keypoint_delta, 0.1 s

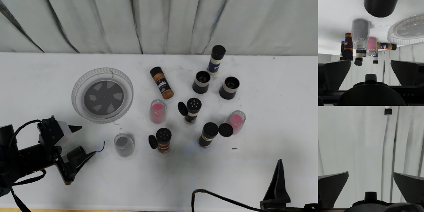R 258 442 91, 5 0 100, -100 -1 5, 84. L -192 590 188, 74 47 49, -56 2 83, 79. Camera 719, -1 90 44, 100 1 0

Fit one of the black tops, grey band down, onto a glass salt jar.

R500500500 L483502493480538488481540478
